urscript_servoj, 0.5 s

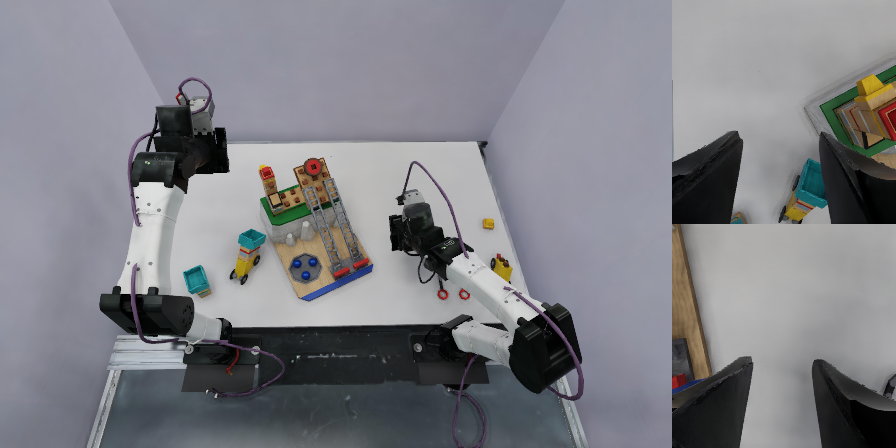R joints 27 65 39 -17 10 9, 287 -186 117, 74 17 -65, 22 -97 1, 40. L joints 0 84 101 -52 0 0, 382 296 329, 80 -2 -60, -2 -100 0, 56. Camera -173 14 950, 51 -2 -86, -1 -100 1
servoj([0.4638, 1.1309, 0.6853, -0.2941, 0.1792, 0.1647]) # right
rq_move(141) # right
servoj([-0.0039, 1.4701, 1.7551, -0.9163, 0.0012, 0.0004]) # left
rq_move(97) # left

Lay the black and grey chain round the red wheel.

servoj([0.1203, 1.2673, 0.8492, -0.5746, 0.0047, 0.0107]) # right
rq_move(143) # right
rq_move(98) # left
